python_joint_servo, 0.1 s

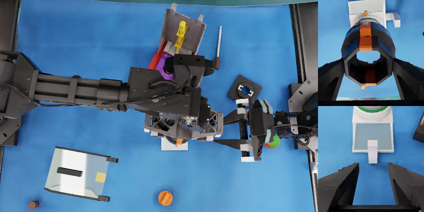R joints 22 -5 73 26 -40 -10, -58 -154 75, -2 86 -50, 100 2 0, 33. L joints -8 36 -38 -5 91 -93, -63 -50 173, 0 1 -100, -6 -100 -1, 52. Camera -153 3 790, 22 -1 -97, 1 -100 1
right.servo_j([0.381, -0.082, 1.275, 0.451, -0.700, -0.182])
right.gripper.move(0.033)
left.servo_j([-0.135, 0.620, -0.666, -0.095, 1.588, -1.621])
left.gripper.move(0.052)

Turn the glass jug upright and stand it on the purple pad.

right.servo_j([0.365, -0.036, 1.253, 0.417, -0.721, -0.157])
left.servo_j([-0.136, 0.616, -0.662, -0.095, 1.585, -1.622])
left.gripper.move(0.011)
